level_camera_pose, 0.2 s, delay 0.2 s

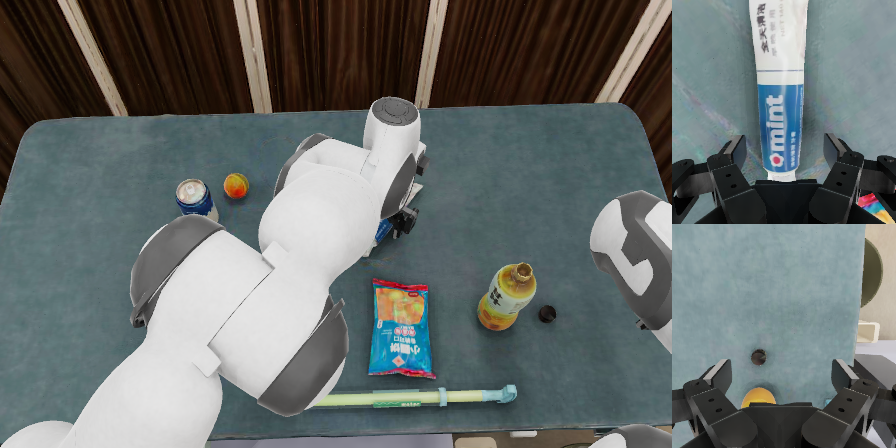R 447 841 345, 0 100 0, 2 0 -100, 85. L 74 1004 566, -2 100 -2, 84 0 -54, 67. Camera 1052, -1 87 49, 100 1 0
R612710336500600500502500400085 L518751392498600498584500446067

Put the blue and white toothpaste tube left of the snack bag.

L520757395500600500584500445067
